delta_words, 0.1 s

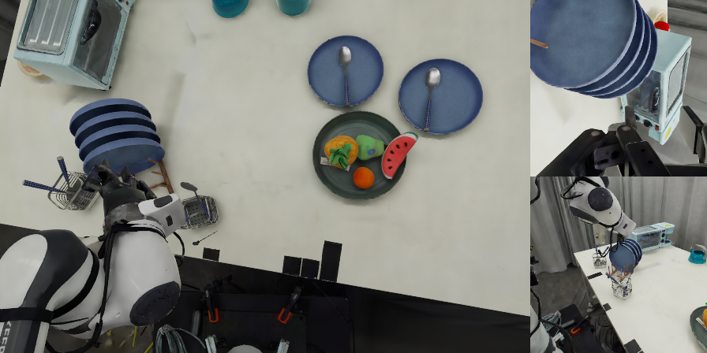R -406 599 97, -57 53 63, -52 -82 23, 41. Camera 926, -15 98 12, 99 15 0

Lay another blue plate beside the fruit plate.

R left 24 down 26 near 5 tipaway 1 ccw 2 tipleft 5 close 1
